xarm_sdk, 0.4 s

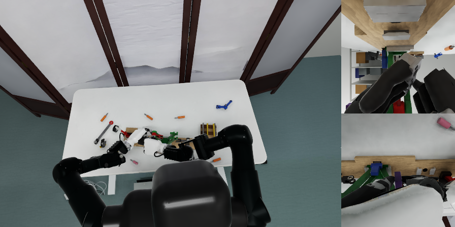R 334 87 119, 27 -2 -96, 13 99 1, 9, tips -18 145 183, -14 175 188, -25 143 149, -46 148 144, -68 151 138. L 411 82 64, -10 -92 -37, 99 -12 3, 5, tips 45 126 188, 46 174 194, 49 130 149, 69 135 140, 89 138 130. Camera -7 12 1143, 47 -3 -88, -7 -100 0
right.set_servo_cartesian([334.4, 86.7, 118.8, 179.4, 15.5, 172.4])
right.set_gripper_position(79)
right.move_thumb(-17.8, 144.7, 183.0)
right.move_index(-13.8, 174.7, 188.2)
right.move_middle(-25.0, 142.7, 149.4)
right.move_ring(-46.4, 147.6, 143.6)
right.move_little(-67.7, 150.8, 138.2)
left.set_servo_cartesian([410.7, 82.0, 64.1, 175.7, 67.9, 79.3])
left.set_gripper_position(40)
left.move_thumb(44.7, 125.6, 188.2)
left.move_index(45.9, 173.8, 194.4)
left.move_middle(49.4, 130.4, 148.5)
left.move_ring(69.4, 134.5, 140.3)
left.move_little(89.4, 138.0, 129.5)

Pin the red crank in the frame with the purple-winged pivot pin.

right.set_servo_cartesian([340.4, 86.0, 119.0, 179.3, 15.6, 172.3])
right.set_gripper_position(0)
right.move_thumb(-17.8, 144.3, 183.2)
right.move_index(-13.8, 174.5, 188.2)
right.move_middle(-25.0, 142.7, 149.3)
left.set_gripper_position(0)
left.move_thumb(44.7, 125.4, 188.3)
